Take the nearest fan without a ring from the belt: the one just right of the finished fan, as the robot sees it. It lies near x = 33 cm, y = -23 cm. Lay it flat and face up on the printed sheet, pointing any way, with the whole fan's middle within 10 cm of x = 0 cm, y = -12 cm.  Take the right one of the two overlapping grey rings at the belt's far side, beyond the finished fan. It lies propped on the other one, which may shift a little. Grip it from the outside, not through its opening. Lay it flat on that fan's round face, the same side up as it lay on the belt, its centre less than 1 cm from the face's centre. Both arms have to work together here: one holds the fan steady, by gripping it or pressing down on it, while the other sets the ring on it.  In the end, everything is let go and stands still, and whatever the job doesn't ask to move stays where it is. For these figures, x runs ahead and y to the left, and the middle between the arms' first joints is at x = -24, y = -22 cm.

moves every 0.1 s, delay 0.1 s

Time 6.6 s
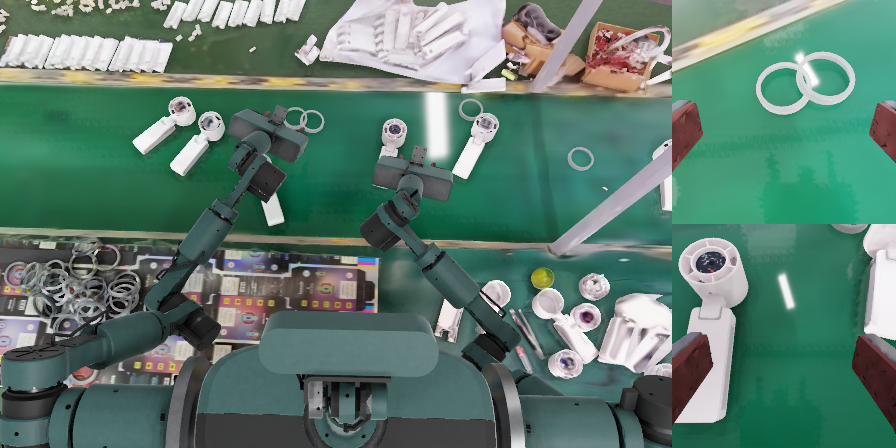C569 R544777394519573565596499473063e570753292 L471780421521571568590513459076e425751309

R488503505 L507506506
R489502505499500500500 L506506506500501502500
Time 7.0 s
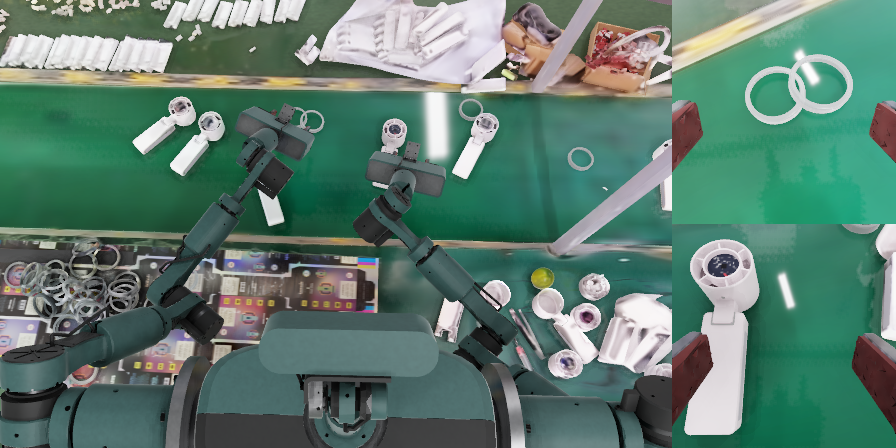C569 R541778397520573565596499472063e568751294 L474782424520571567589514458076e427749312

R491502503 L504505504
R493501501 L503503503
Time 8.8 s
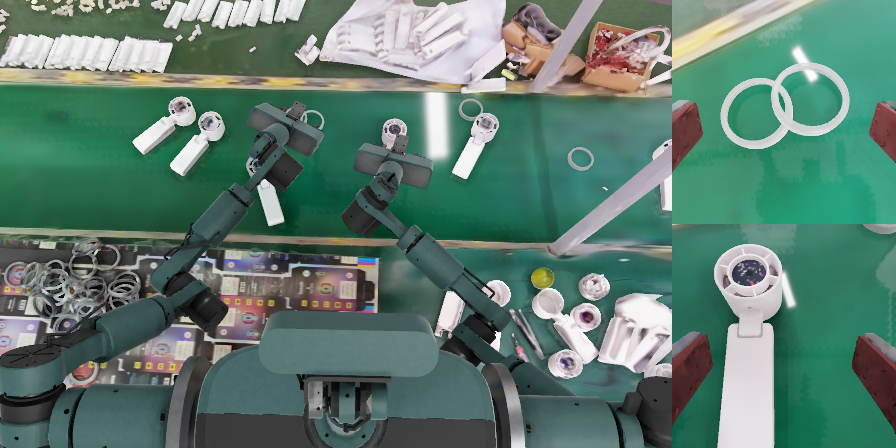C569 R535780402520574564596499471063e564746299 L479787428521573565588515455076e429743316

R495501499
R496501498
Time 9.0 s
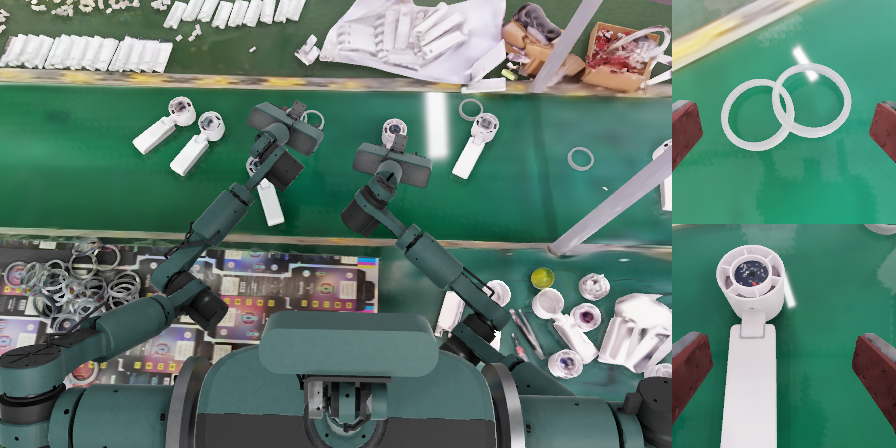C569 R535780402520574564596499471063e564745299 L479787428521573565588516455076e429743317

R496501498
R496501499
R496500499
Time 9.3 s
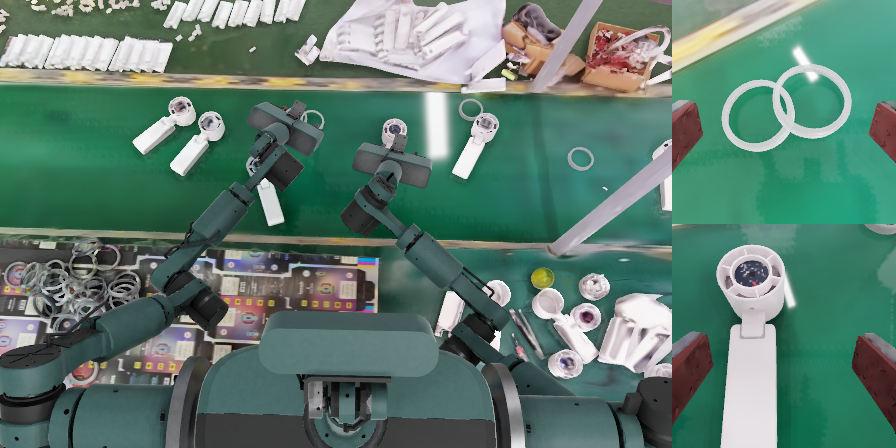C569 R535780402520574564596499471063e564745299 L479787429521573565588516455076e429743317

R498500499
hold
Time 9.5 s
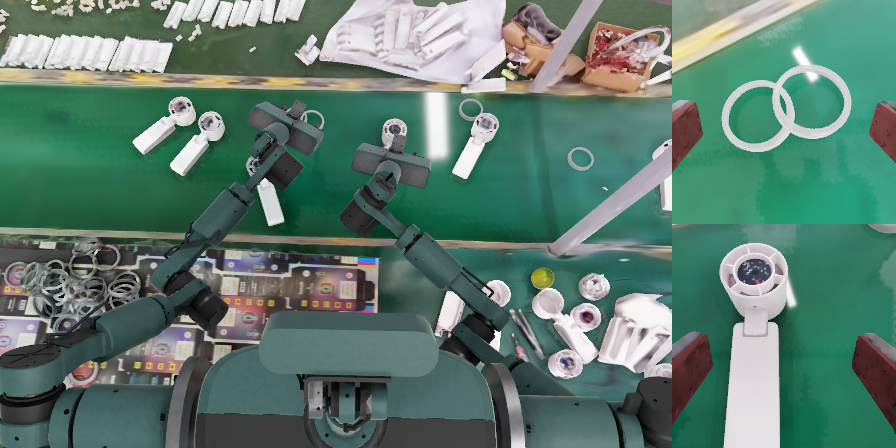C569 R534780402520574564596499471063e564745299 L479787429521573565588516455076e429743317

hold
R497505502498499500500 L504502503
R494510505496499501500 L508503506
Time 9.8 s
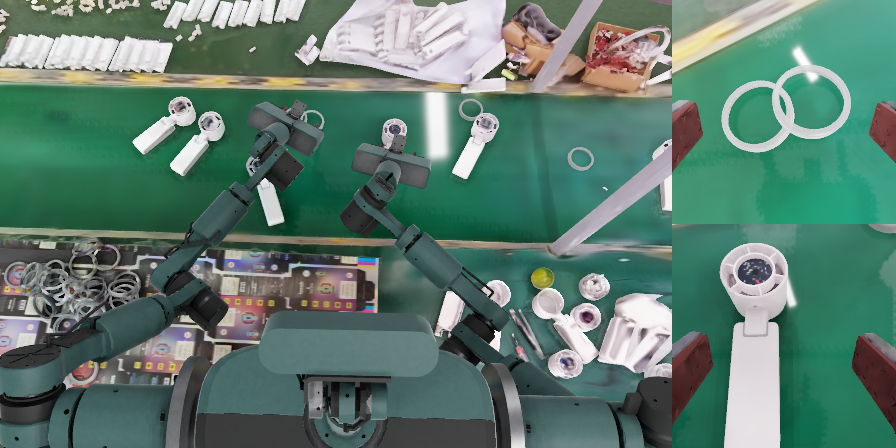C569 R534781402520574564596499471063e563745299 L479788429521573565588516455076e430743317

R493511506495499501500 L510503507
R494510505495499501500 L510501508
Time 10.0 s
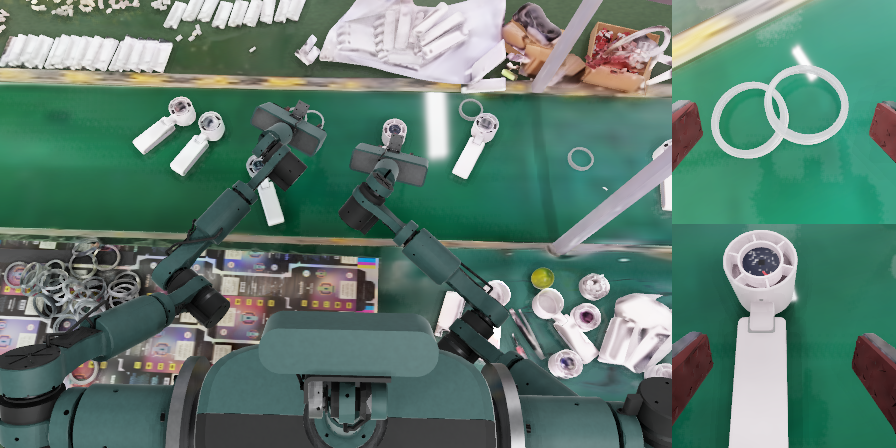C569 R533783403519577561596499472063e563743301 L481789430521573565588516454076e431741318

R494510505495499501500 L510502508500500499500
R495508504496499501500 L508501507
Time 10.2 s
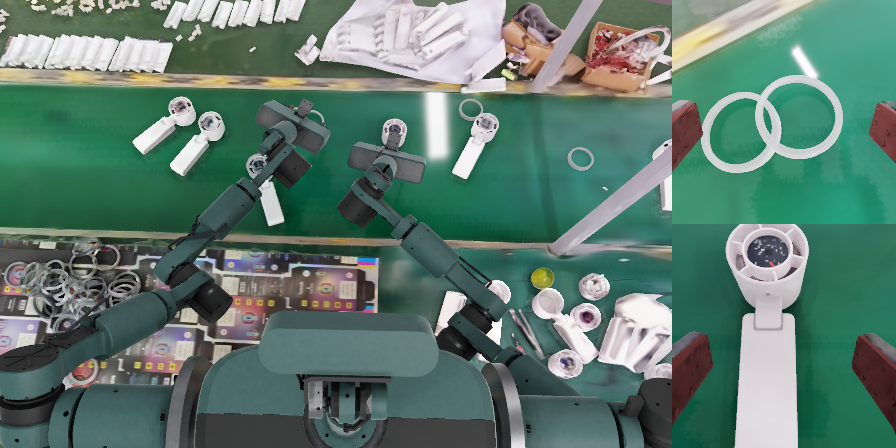C569 R532786404518579559596499473063e562741303 L483790431521573565588516454076e432738320

R495508504497499501500 L506502506
R496511503 L506505506
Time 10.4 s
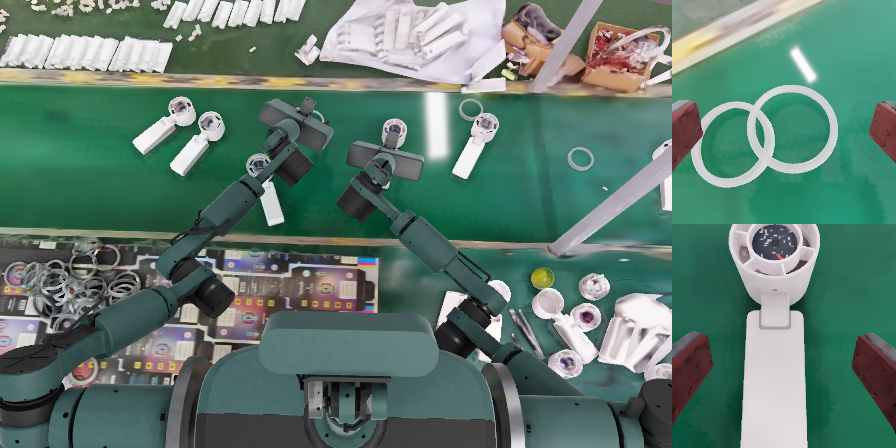C569 R531787405517581556596499473063e561739305 L485790432521573565588515454076e433736321

R498512502 L504508504
R499512501 L501509503
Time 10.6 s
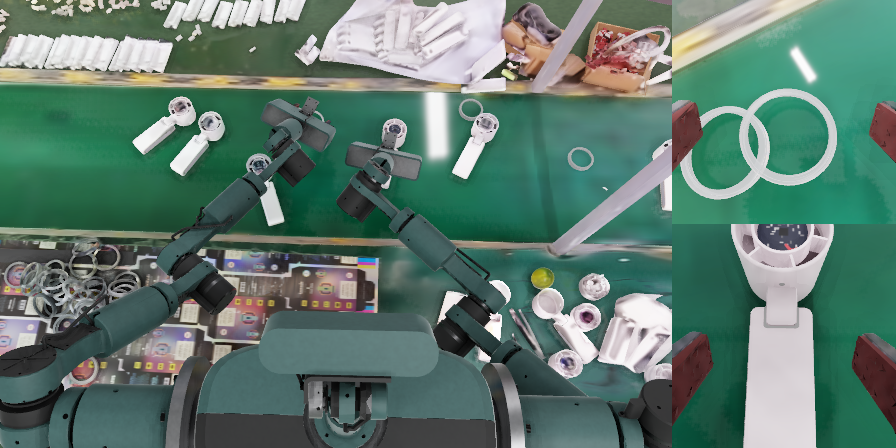C569 R530790406516581556597499474063e560738305 L486792433521573565588515454076e434733322

R499512500 L499510501
R499512500 L499509501
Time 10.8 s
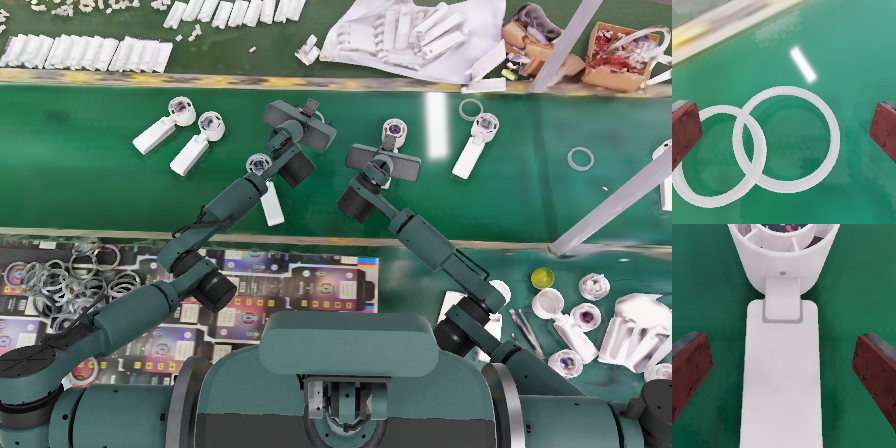C569 R530793406516582555597499474063e560738305 L486794434521573565588515454076e435732323

R500508500 L499506501
R500506500 L499505501
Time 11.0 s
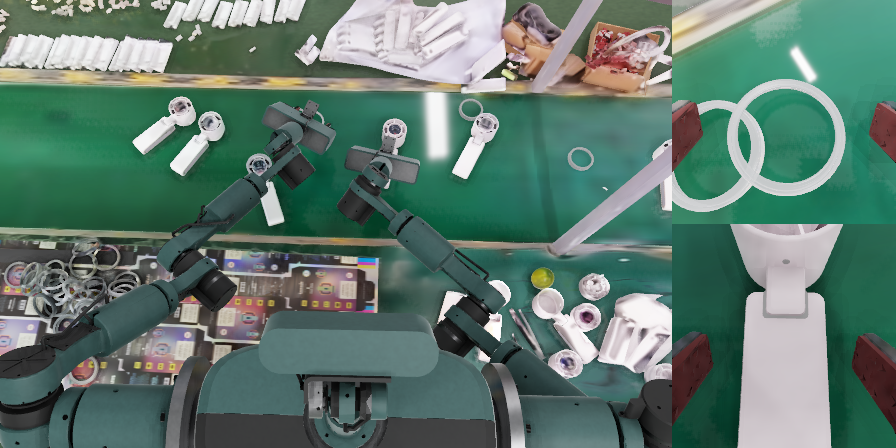C569 R530795406516582555597499474063e560738305 L486796434521573565588515454076e435732323

R500507500 L499505500
R500506500 L499505500
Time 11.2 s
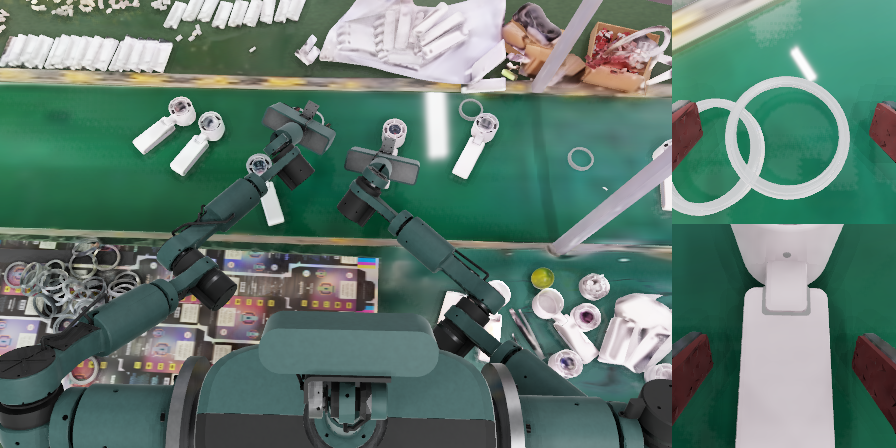C569 R530796406516582556597499474063e560738305 L486797434521573565588515454076e435731323

R500504500 L500504500
R500502500500499500460 L500502500500500499468
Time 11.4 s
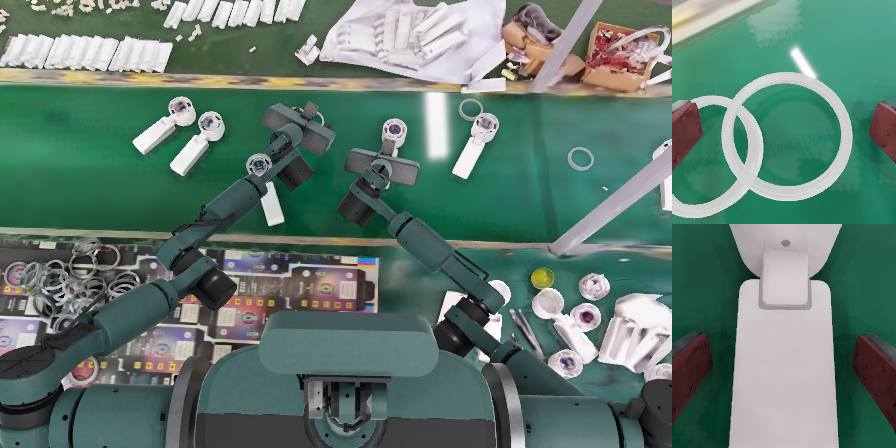C569 R530797406516582555597499474063e560738305 L486798434521573565588515454076e435731324

R500500500500499500460 L500500500501500499468
R500500500499500500472 L499500500501500500482
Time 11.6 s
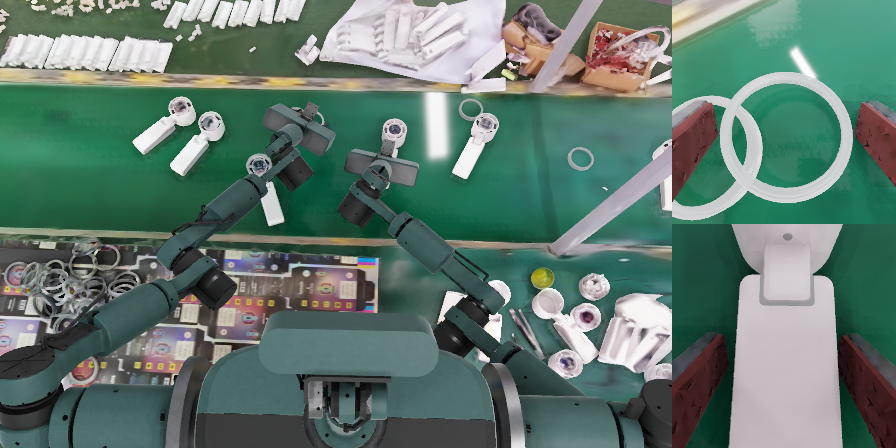C569 R529798406515582556597499474042e560738305 L486797434522572566588515454058e435731323

R500500500499500500485 L499501499500500500490
R500500500500500500485 L500500500500500500490
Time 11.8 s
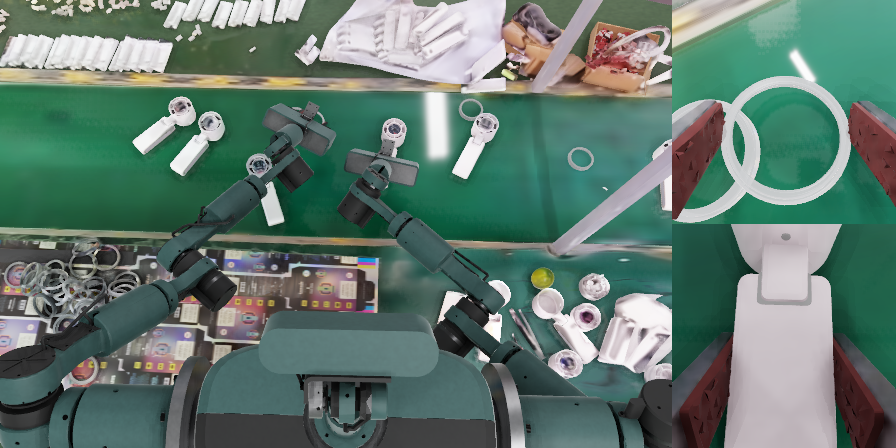C569 R529797406515582555597499474036e560738305 L486797434522572566588514454054e435732323

R500500500500500500485 L500500500500500500490
R500496500 L500496499
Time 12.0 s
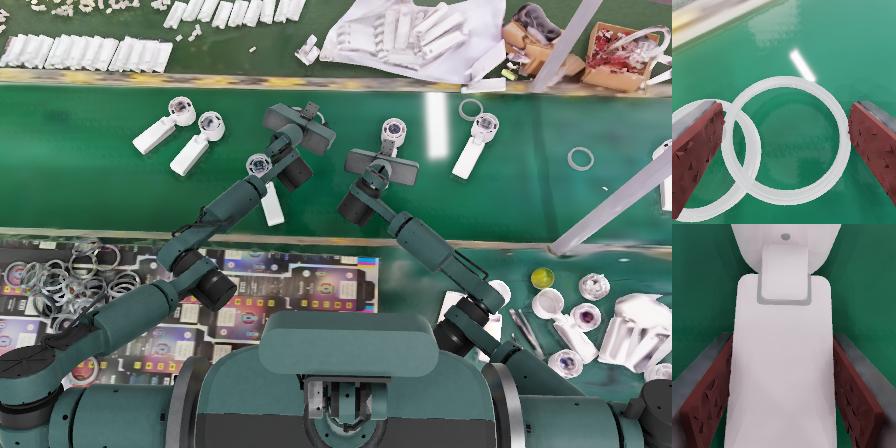C569 R529797406515582555597499474036e560738305 L486797434522572566588515454054e435732323

R500492500 L499492499
R500489500 L499489498
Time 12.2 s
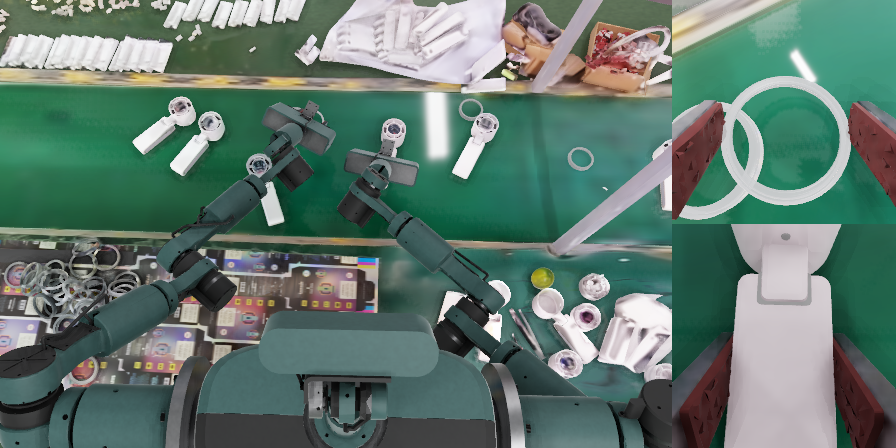C569 R529797406515582555597499474036e560738305 L486796434522572566588515454054e434733323

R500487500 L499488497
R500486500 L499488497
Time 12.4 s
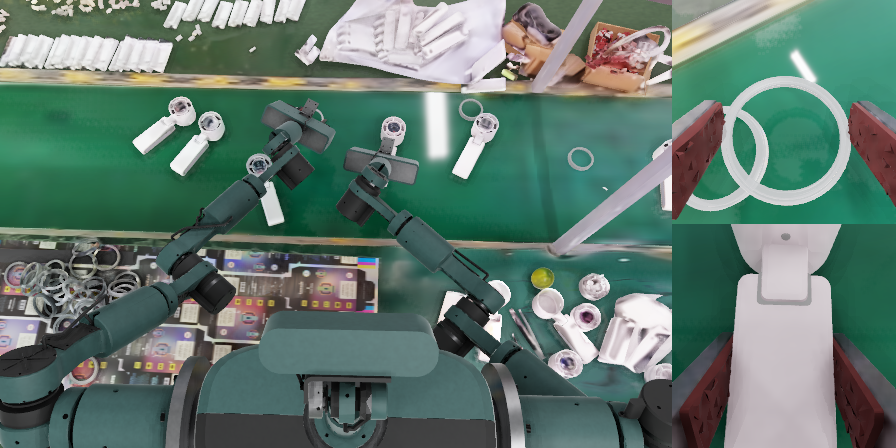C569 R529794406515582555597499475036e560738305 L486793434522572566588515454051e434734322

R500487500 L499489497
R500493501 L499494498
